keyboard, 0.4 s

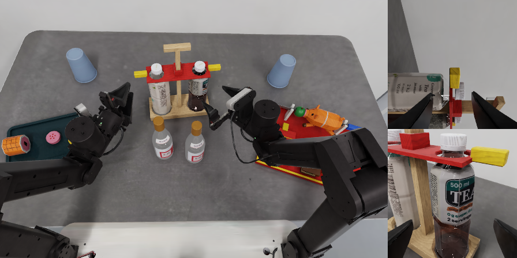R 82 605 426, -65 17 74, 75 0 66, 82. L -160 550 399, 36 0 93, -1 -100 1, 39. Camera 747, 3 89 46, 100 -3 0

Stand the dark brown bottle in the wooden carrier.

L> a1 s2
